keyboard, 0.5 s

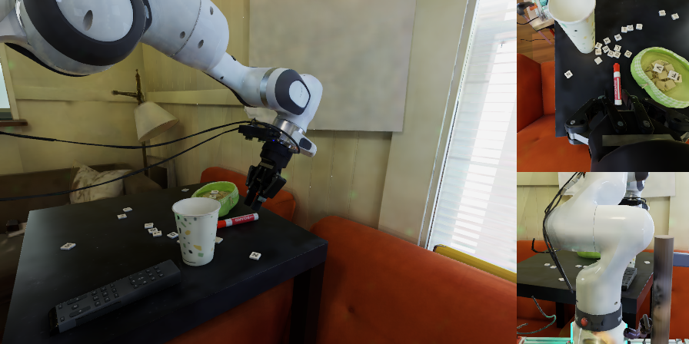R -6 246 612, -41 87 -28, -51 3 86, 36. Camera 301, 1 26 97, 100 -4 0

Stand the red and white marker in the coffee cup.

> x1
